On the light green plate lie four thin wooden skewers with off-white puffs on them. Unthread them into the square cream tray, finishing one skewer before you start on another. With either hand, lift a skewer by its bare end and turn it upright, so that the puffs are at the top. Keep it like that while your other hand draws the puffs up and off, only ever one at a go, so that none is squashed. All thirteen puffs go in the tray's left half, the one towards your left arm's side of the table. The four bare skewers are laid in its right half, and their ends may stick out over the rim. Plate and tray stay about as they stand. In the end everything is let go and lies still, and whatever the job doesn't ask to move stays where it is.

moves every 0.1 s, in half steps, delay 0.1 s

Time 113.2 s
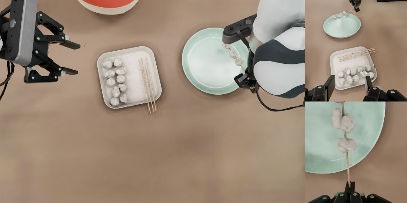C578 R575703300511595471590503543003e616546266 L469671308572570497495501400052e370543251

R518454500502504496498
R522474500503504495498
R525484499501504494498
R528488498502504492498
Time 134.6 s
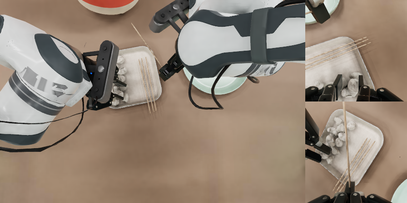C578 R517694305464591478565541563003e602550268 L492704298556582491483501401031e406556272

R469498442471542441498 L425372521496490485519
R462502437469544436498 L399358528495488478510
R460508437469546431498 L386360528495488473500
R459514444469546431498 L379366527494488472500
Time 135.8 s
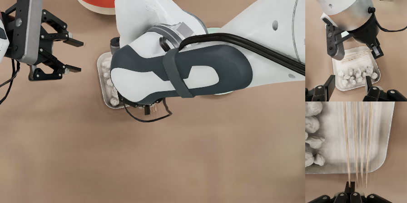C578 R507706286505590457598503520003e581565274 L470672309571571499496502400052e371543253

R500490504 L489492490
R504492502499500493498 L492492494
R508494502499500493498 L496494496
R508496502
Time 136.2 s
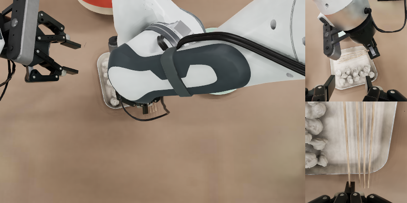C578 R506706286506590457598503519003e581565274 L469671308571570497495500400052e370543252

R505500503
R504502502
L502504501
L504504502
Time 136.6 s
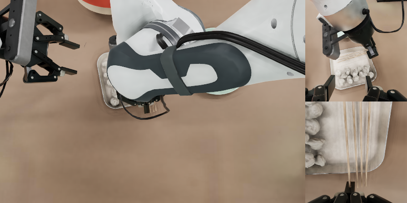C578 R507705286508590457598501519003e581565274 L469671307571570497495501400052e369543251

L504504502
L503504504
L503504504
L503502504
L503502504
L503502504
R501500498499498502514 L503502504500500500537
R501500498499498502511 L503502504500500500537
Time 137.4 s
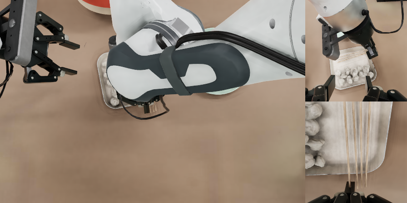C578 R507706286508590457598500519004e580565274 L469671307571570497495501400054e369543251

R501500498499498502509 L504502502500500500534
L504500502500500500524
R500472500502498501500 L502500501500500500515
R500444500 L500500500500500500506
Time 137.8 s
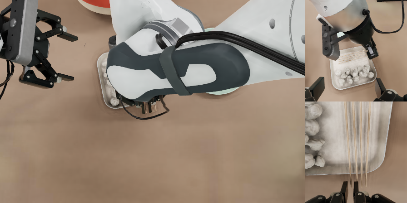C578 R507705286508590457598500519013e581565274 L469671308571570497495500400086e370543251

R500402504520500505540
R500368509536502509540
R505354507552502512540
R512356504564502516540
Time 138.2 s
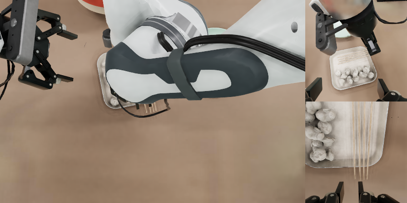C578 R505695289507594466598500521031e585561271 L469671308571570497495500400089e370543251

R519382498557504515540
R525410495548504515540
R526448497530504512533
R526478502515504510523
